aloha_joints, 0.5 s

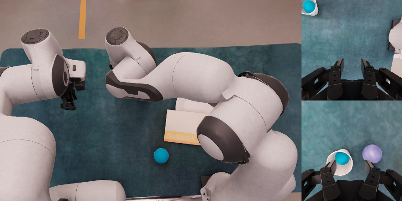R joints 22 20 17 -117 -9 136 29, 468 118 136, 1 -1 -100, -50 -86 0, 58. L joints 3 -25 6 -147 3 110 49, 337 306 256, -21 -2 -98, -98 -4 21, 36. Camera 29 45 1151, 31 -2 -95, -6 -100 0
[0.060, -0.436, 0.096, -2.574, 0.054, 1.926, 0.860, 0.42, 0.383, 0.349, 0.292, -2.046, -0.154, 2.377, 0.515, 0.68]

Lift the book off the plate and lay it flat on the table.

[-0.017, -0.242, 0.011, -2.469, -0.055, 1.860, 0.722, 0.42, 0.281, 0.229, 0.279, -2.214, -0.102, 2.435, 0.373, 0.68]
